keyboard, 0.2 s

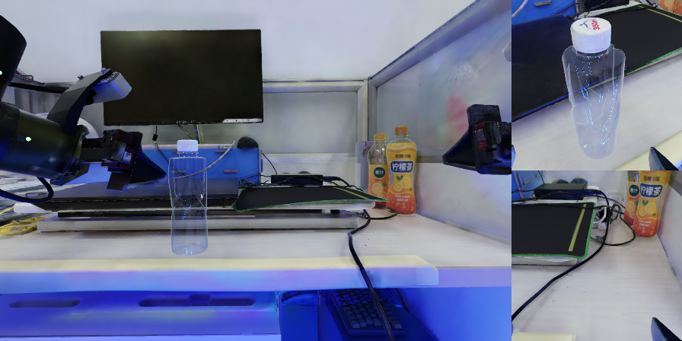R 263 1 275, -7 23 97, 100 3 6, 88. L -156 18 325, 48 31 82, 86 0 -51, 88. Camera 143, 0 4 100, 100 1 0

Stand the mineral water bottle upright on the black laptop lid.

L> d18 f6 w28 e1
